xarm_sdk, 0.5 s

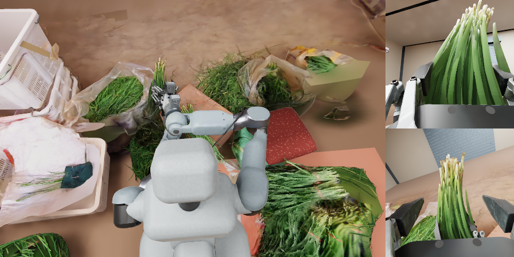R 630 98 674, 97 21 -11, 17 -94 -29, 89. L 684 138 599, 78 22 59, 27 -96 -1, 68. Camera -141 -15 1505, 49 -2 -87, -8 -100 -2
right.set_servo_cartesian([630.0, 98.0, 673.8, -110.7, -72.0, -58.2])
right.set_gripper_position(750)
left.set_servo_cartesian([683.8, 137.8, 598.7, -0.9, -53.9, -163.3])
left.set_gripper_position(570)

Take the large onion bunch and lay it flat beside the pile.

right.set_servo_cartesian([685.1, 108.9, 668.9, -110.4, -71.8, -58.7])
right.set_gripper_position(614)
left.set_servo_cartesian([683.7, 137.7, 598.7, -1.0, -53.9, -163.3])
left.set_gripper_position(526)
